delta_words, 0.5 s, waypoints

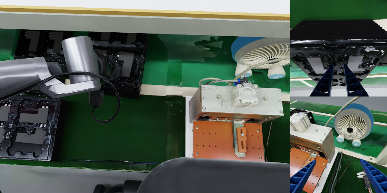R 455 617 75, -26 57 78, 95 1 31, 101. L -128 743 314, 6 94 34, -99 1 14, 23. Camera 882, 0 96 28, 100 0 0

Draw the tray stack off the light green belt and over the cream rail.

L right 1 down 12 away 3 tipaway 0 close 1
